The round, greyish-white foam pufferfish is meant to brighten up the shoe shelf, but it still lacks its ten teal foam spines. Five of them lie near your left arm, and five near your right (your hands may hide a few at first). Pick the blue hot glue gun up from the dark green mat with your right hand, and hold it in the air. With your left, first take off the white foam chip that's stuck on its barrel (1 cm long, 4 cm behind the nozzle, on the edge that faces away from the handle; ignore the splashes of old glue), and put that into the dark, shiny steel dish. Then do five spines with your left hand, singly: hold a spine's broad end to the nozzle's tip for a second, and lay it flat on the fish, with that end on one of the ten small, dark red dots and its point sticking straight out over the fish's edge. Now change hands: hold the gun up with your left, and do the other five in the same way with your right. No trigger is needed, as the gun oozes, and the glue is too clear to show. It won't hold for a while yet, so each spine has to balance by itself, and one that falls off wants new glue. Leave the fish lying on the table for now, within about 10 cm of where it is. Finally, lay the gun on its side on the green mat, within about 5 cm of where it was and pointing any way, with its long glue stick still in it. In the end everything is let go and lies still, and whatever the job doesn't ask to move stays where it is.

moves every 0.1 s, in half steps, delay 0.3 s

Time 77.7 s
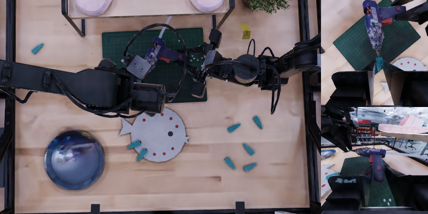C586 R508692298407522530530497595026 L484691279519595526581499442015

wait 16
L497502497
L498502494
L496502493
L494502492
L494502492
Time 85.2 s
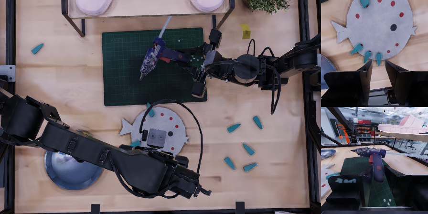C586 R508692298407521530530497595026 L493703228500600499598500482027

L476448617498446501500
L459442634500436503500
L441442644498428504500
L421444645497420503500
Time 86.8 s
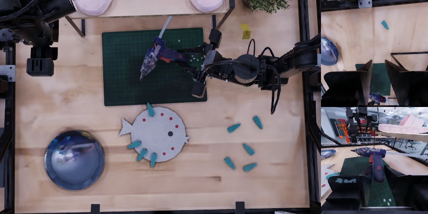C586 R508692298407521530530497595026 L433678299499600496500504600027

L497502500
hold
hold
hold
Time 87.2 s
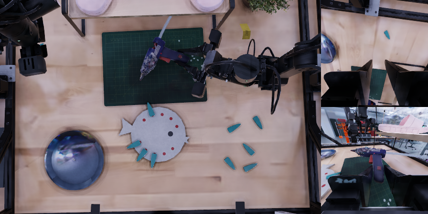C586 R508692298407521530530497595026 L425679300499600496482504598027

L494518508498492504500
L472562529496466514500
L441610542492440525500
L416632537492426531500
L408620518490430529500
L432580503493452519500
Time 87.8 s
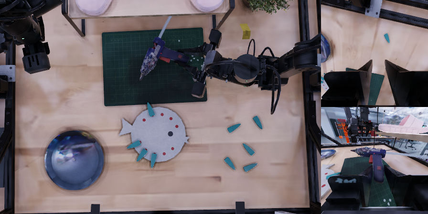C586 R508692298407521530530497595026 L421688303494600493468505595027

L469534497498480510500
L494506500
hold
hold
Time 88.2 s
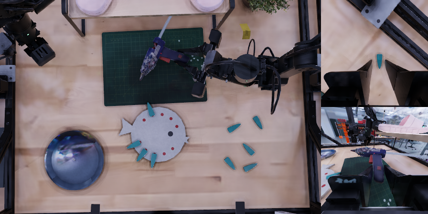C586 R508692298407521530530497595026 L407707306483597483433501574027

hold
L497508500
L496516498
L497520500
L498518501
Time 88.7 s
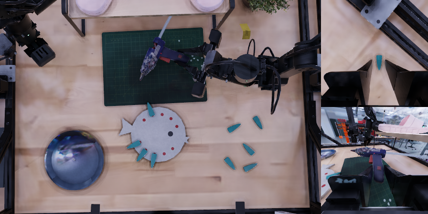C586 R508692298407521530530497595026 L406708306481597483433500574027

L498514501
L496506498500502500483
L500502500500502500483
L499502498500500500489
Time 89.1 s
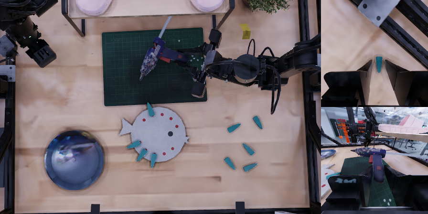C586 R508692298407521530530497595026 L406711306482597483432500573027

hold
hold
hold
L499490498500500500506
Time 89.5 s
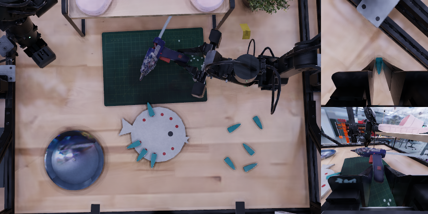C586 R508692298407521530530497595026 L405711306481597483433500574014

L499478498
L500470500
L499468498
L500478500
L500490500
hold
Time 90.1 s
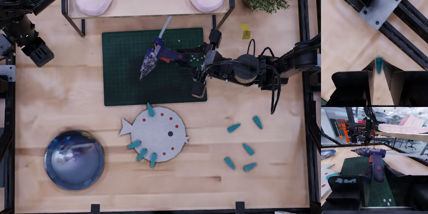C586 R508692298407521530530497595026 L405707306482597483433500574014

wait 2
L503498500500506500500
L509498498500522497500
L518496493502540493500
L522494486504560492500
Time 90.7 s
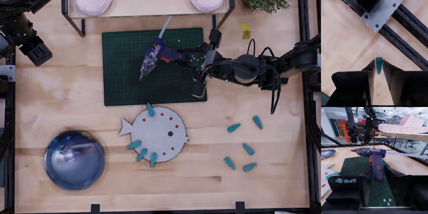C586 R508692298407521530530497595026 L405705306482597483433500574014

L528490484505574491500
L530490480506584492500
L533490477508590491500
L532490473506590492500
